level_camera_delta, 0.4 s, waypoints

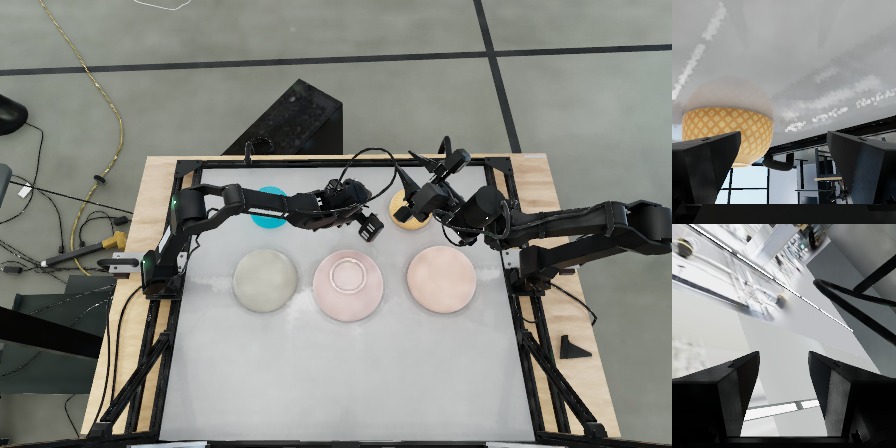R 133 697 466, -64 -12 76, -59 71 -39, 37. L 61 964 499, 55 68 48, -66 -1 75, 70. Camera 1016, -2 91 42, 100 2 0

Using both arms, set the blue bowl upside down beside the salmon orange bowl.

R500500500500500500501 L501494501500499499501
